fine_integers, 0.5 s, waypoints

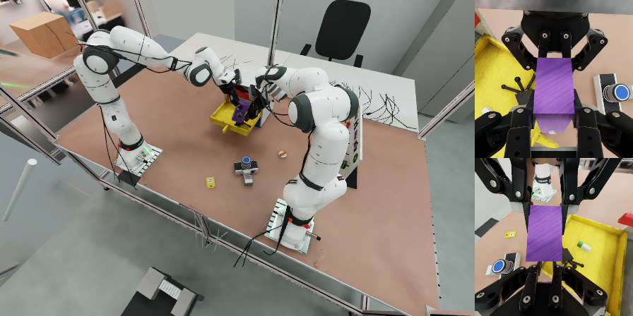R 384 -64 229, -35 48 -80, 89 45 -12, 28. L 377 -24 316, 13 -52 -85, -88 -46 15, 37. Camera -466 -403 1069, 53 25 -81, 43 -90 0
38421,-6409,22886,-13658,-21247,-3025,2794,37694,-2412,31630,23283,-13435,5366,3716

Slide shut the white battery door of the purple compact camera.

38685,-13069,25758,-12405,-22820,-3302,3320,37782,-2178,31608,23066,-15180,3892,18
